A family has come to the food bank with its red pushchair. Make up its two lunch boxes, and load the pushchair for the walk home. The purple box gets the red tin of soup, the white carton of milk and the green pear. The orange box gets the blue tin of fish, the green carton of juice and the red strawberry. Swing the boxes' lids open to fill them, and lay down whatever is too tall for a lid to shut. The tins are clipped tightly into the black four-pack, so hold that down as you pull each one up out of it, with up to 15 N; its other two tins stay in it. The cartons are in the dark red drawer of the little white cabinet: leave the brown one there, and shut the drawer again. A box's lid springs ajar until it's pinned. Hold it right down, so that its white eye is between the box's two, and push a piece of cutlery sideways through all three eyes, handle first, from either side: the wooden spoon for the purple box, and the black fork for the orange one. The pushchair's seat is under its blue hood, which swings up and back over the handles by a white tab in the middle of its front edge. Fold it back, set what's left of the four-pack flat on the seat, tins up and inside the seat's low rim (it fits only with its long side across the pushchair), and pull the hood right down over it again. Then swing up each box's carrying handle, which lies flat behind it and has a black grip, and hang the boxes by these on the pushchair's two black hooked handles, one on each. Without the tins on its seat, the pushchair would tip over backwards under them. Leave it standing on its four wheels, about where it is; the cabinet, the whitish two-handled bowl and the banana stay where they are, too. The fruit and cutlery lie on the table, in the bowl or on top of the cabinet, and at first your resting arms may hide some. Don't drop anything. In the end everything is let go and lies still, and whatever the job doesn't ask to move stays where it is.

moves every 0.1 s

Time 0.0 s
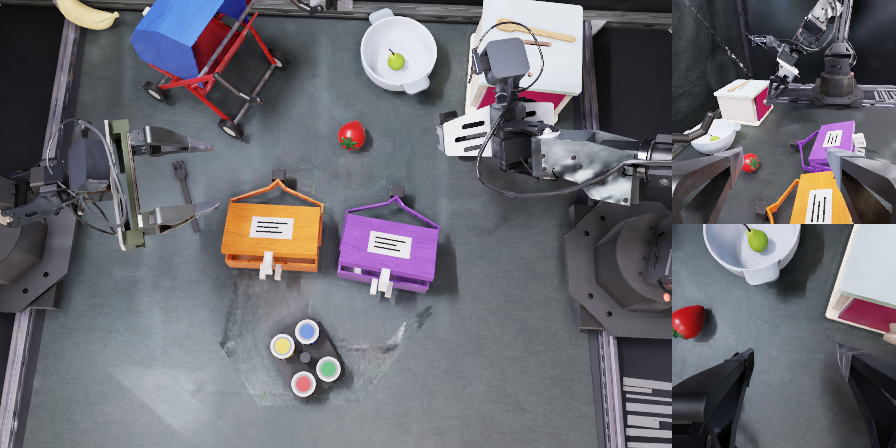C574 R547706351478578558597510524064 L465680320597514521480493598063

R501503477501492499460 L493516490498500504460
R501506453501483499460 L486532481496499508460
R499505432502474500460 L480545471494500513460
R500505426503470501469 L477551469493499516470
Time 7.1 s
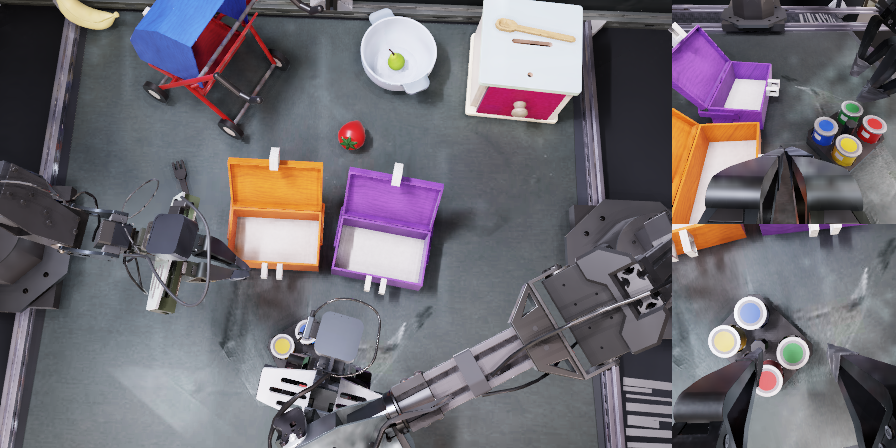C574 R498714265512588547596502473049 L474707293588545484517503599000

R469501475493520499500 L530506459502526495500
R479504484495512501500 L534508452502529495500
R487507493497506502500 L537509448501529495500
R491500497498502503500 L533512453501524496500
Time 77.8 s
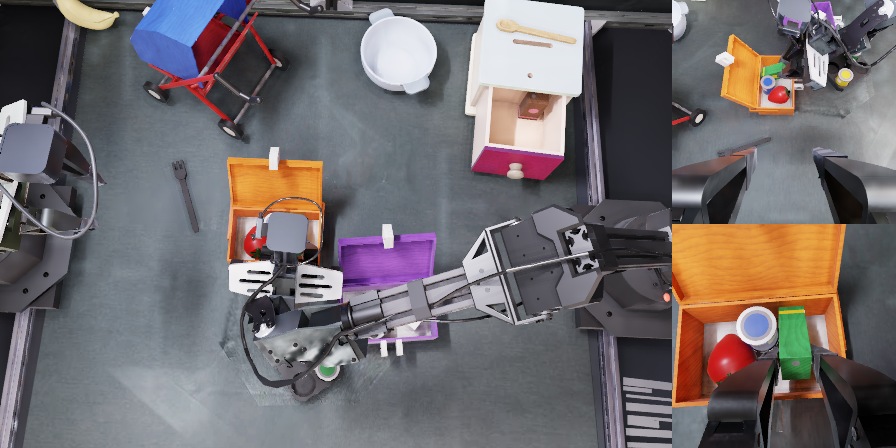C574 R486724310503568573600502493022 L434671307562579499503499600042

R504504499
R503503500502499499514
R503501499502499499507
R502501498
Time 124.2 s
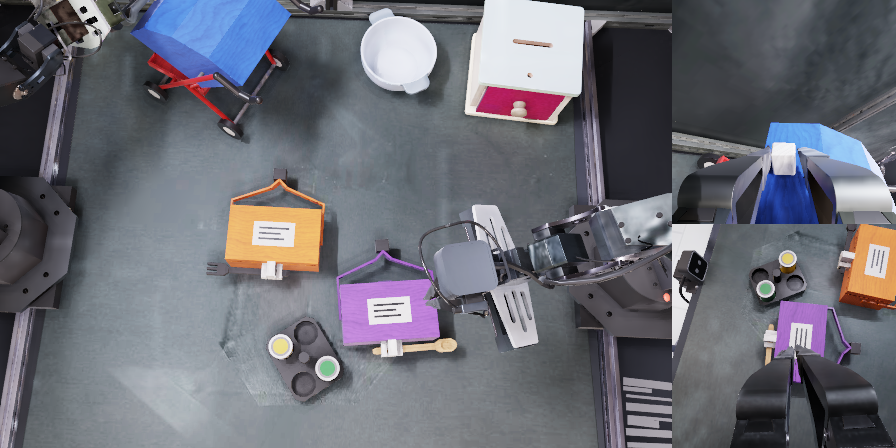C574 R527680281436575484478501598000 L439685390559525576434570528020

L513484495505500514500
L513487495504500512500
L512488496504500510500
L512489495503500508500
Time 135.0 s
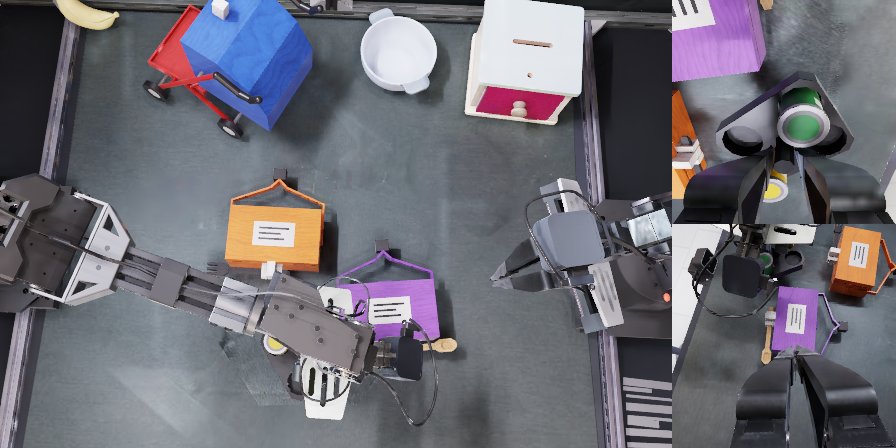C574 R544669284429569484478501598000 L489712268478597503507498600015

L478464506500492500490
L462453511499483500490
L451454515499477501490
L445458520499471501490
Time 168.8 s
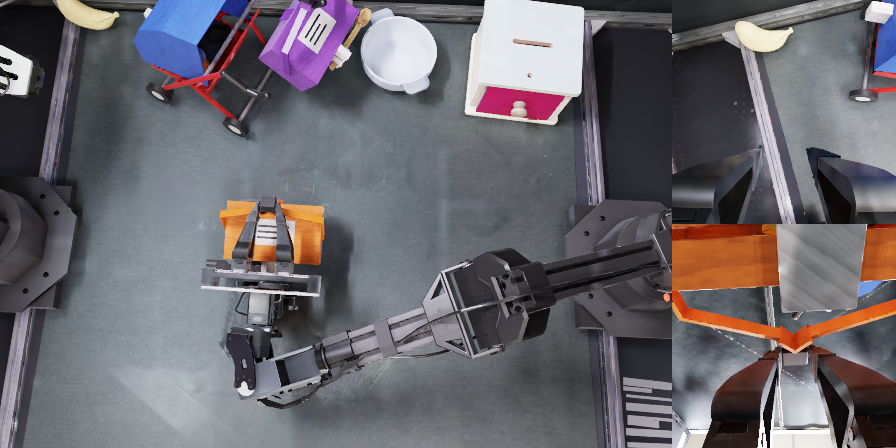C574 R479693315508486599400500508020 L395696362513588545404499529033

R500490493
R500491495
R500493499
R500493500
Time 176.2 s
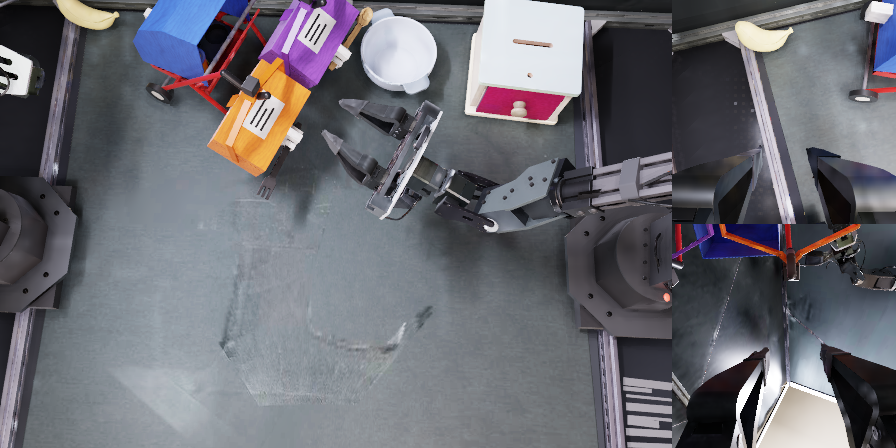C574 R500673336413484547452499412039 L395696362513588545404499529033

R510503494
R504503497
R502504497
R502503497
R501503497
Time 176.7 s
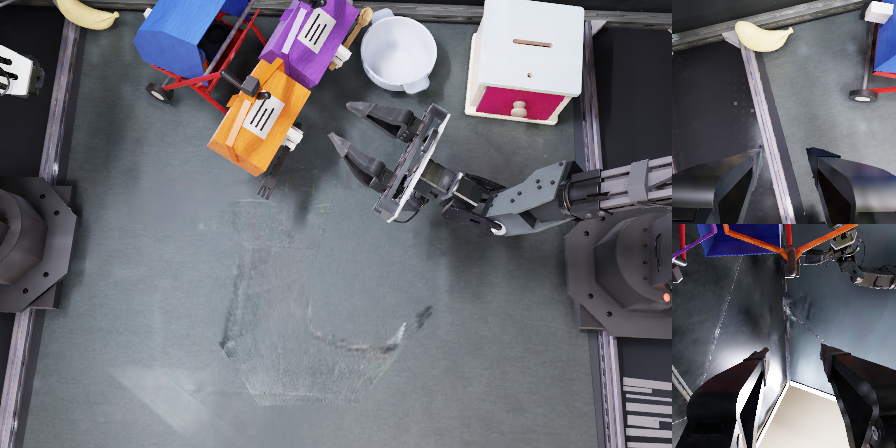C574 R501674335413485547452499412039 L395696362513588545404499529033

R501503497
R501502499
hold
hold
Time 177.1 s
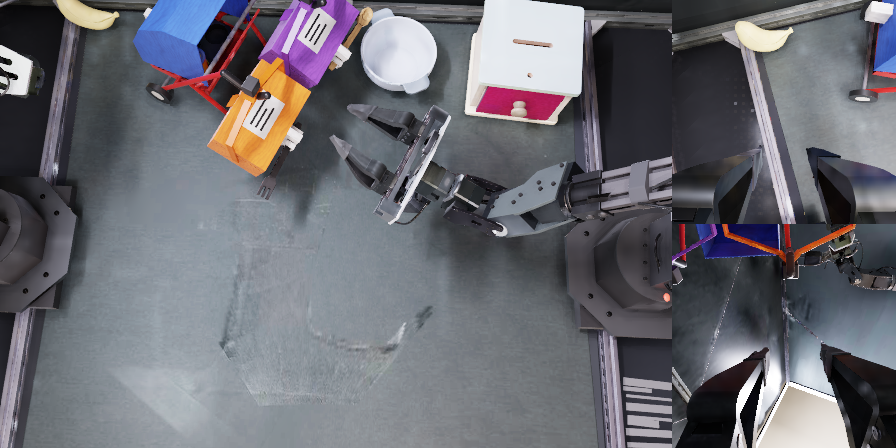C574 R502674335413485547452500412039 L395696362513588545404499529033

hold
hold
hold
hold
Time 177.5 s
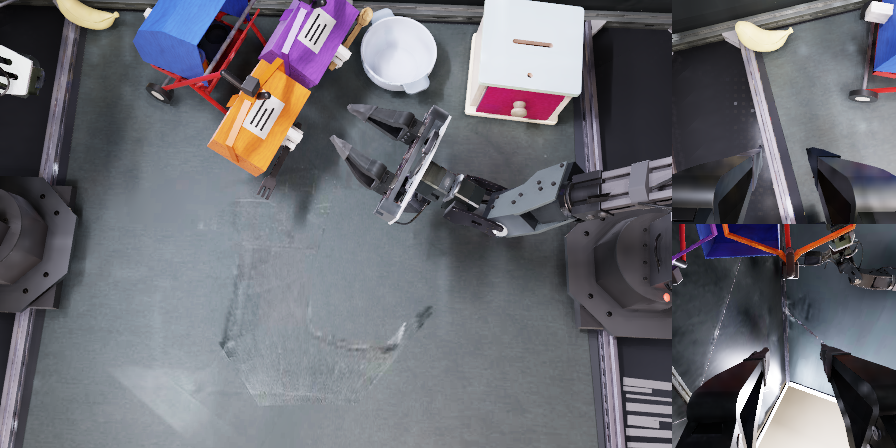C574 R502674335413485547452500412039 L395696362513588545404499529033

hold
hold
hold
hold
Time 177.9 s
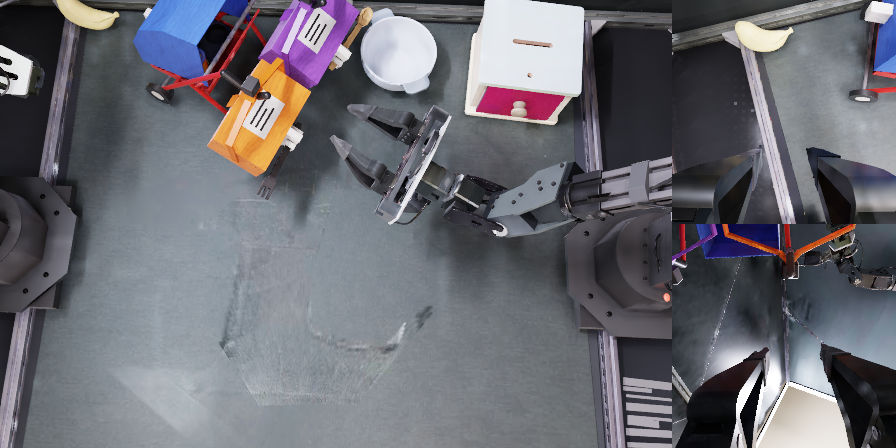C574 R502674335413485547452500412039 L395696362513588545404499529033

hold
hold
hold
hold
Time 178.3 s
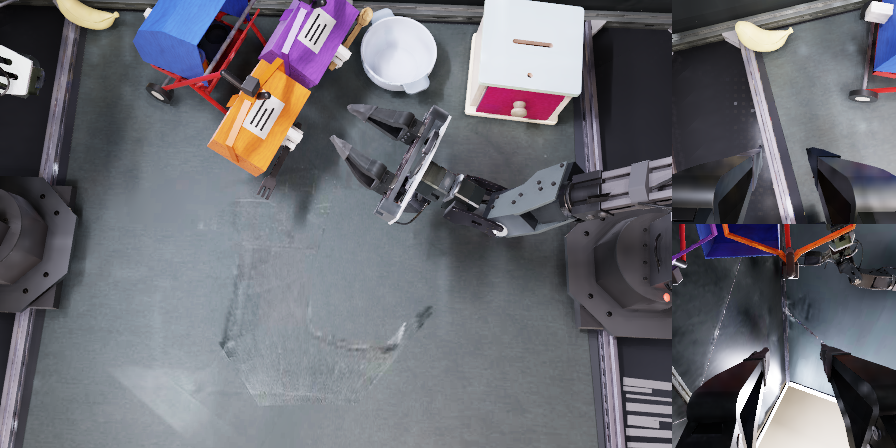C574 R502674335413485547452500412039 L395696362513588545404499529033

done
